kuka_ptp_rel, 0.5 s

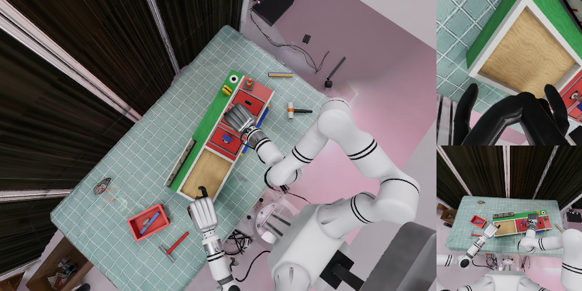R joints 87 -76 17 -111 34 88 -67, 447 -194 181, 6 7 -100, 99 -9 6, 59, tips -27 83 132, -44 130 153, -31 77 82, -45 76 74, -65 69 67. L joints -36 -80 -9 -121 63 63 73, 366 116 165, 14 -35 -93, 73 -60 33, 83, tips 26 79 135, 43 149 147, 39 79 96, 49 70 65, 58 73 48. Camera 351 26 1123, 10 -11 -99, -77 -63 -1

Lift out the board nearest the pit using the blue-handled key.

R: PTP_REL {A1 0.47, A2 3.27, A3 -1.20, A4 -2.78, A5 -2.63, A6 -5.88, A7 -5.35}
R: GRIP(55.7)
L: GRIP(88.9)
